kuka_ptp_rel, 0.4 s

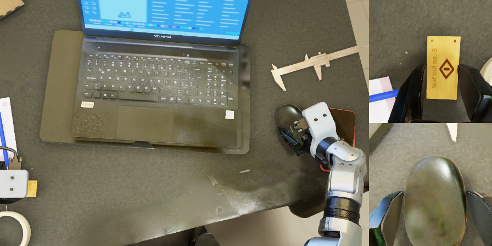R joints -42 -50 10 44 21 20 50, 357 -299 25, 62 32 -72, 45 -89 -1, 63. L joints -61 95 -87 18 -32 -23 -56, 203 287 28, 1 -37 -93, -100 -3 0, 32. Camera 150 3 857, 24 -6 -97, 2 -100 7

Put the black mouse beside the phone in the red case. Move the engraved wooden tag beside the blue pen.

R: PTP_REL {A1 -0.78, A2 1.34, A3 0.41, A4 3.48, A5 -0.81, A6 -2.78, A7 0.02}
R: GRIP(21.8)
L: PTP_REL {A1 7.56, A2 -1.95, A3 8.97, A4 1.57, A5 1.98, A6 0.59, A7 -0.65}
L: GRIP(0.0)
